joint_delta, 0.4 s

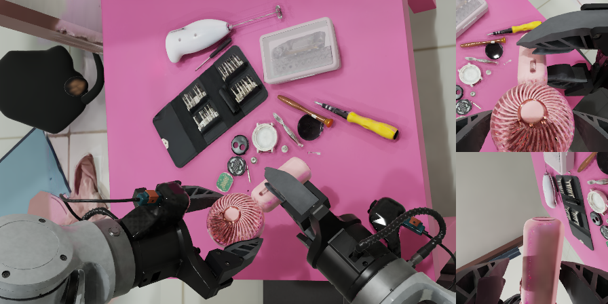R joints -109 -90 80 -62 81 41 31, 264 48 151, 61 78 -16, -45 17 -88, 49. L joints 117 -83 -79 -116 48 59 -60, 224 87 178, 15 -31 -94, -62 -77 15, 68. Camera 290 -201 701, 3 50 -87, 2 -87 -50

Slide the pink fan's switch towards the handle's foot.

R417526514415510509495501 L500500500500500500500459
